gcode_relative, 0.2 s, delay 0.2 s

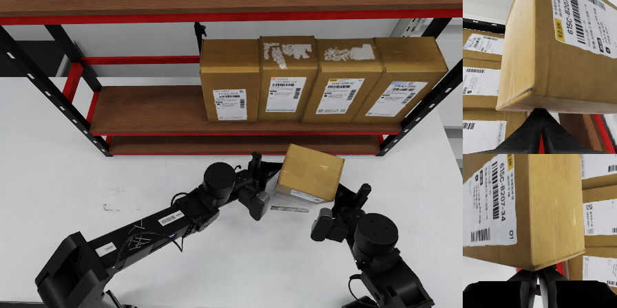R 291 -249 168, 93 7 -37, 38 -16 91, 0. L 342 -109 169, 48 -86 -19, -24 8 -97, 0. Camera 66 -15 795, 45 3 -89, 1 -100 -3

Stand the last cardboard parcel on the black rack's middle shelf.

T1 G91 G1 X-0.8 Y1.0 Z2.9 A0.1 B-0.3 C0.3 S0.0
T2 G91 G1 X-2.0 Y-0.5 Z3.0 A-0.1 B-0.1 C-0.6 S0.0
